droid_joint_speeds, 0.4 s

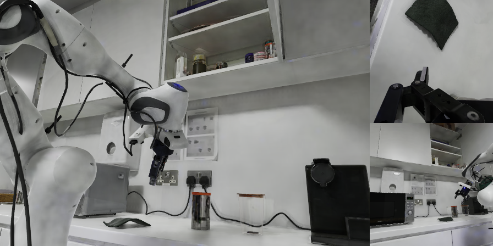R joints -7 -47 -13 -158 34 125 32, 383 -14 177, 42 48 -77, 78 24 58, 88. Camera -355 -561 130, 83 49 27, 50 -86 4

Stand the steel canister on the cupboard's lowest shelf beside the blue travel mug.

[0.04, 0.17, -0.26, -0.08, 0.50, 0.19, -0.03, 0.00]
